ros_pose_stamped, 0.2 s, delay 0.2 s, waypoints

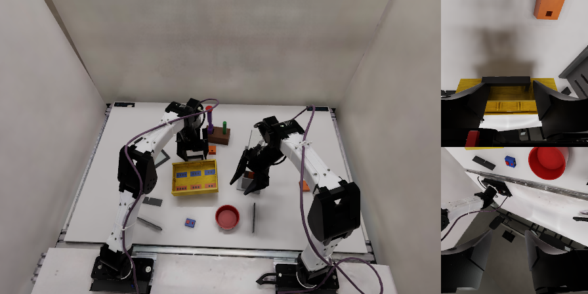R 231 -78 220, -23 61 -76, -37 -78 -51, 51. L 410 99 88, 5 -10 -99, 9 -99 11, 72. Camera -127 -36 968, 56 3 -83, 4 -100 -1
right_pose: {position: {x: 0.2308, y: -0.0783, z: 0.2200}, orientation: {x: -0.926, y: 0.145, z: 0.172, w: 0.302}}
right_gripper: {position: 0.0505}
left_pose: {position: {x: 0.4097, y: 0.0987, z: 0.0881}, orientation: {x: 0.997, y: 0.045, z: 0.024, w: 0.053}}
left_gripper: {position: 0.0719}

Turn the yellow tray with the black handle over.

right_pose: {position: {x: 0.2303, y: -0.0784, z: 0.2201}, orientation: {x: -0.927, y: 0.144, z: 0.173, w: 0.301}}
right_gripper: {position: 0.0497}
left_pose: {position: {x: 0.3909, y: 0.1075, z: 0.0624}, orientation: {x: 0.997, y: 0.063, z: -0.033, w: 0.004}}
left_gripper: {position: 0.0305}
